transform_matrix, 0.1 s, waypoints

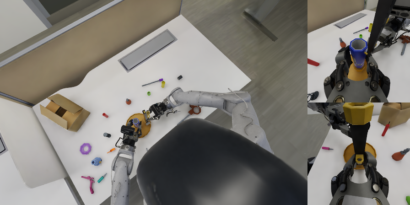R 363 -59 89, 11 96 -25, 99 -11 0, 23. L 372 6 129, 62 -75 -22, -77 -64 0, 39. Camera 189 17 1007, 24 -18 -95, -61 -79 0
right matrix: 0.030 0.994 0.107 0.363 0.248 -0.111 0.962 -0.059 0.968 -0.002 -0.250 0.089; gripper: 0.023
left matrix: 0.136 -0.772 0.620 0.372 -0.169 -0.635 -0.754 0.006 0.976 -0.002 -0.217 0.129; gripper: 0.039

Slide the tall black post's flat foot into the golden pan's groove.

right matrix: 0.027 0.994 0.110 0.363 0.247 -0.113 0.962 -0.059 0.969 0.001 -0.249 0.089; gripper: 0.004
left matrix: 0.141 -0.772 0.620 0.371 -0.174 -0.636 -0.752 0.007 0.975 -0.002 -0.224 0.126; gripper: 0.052
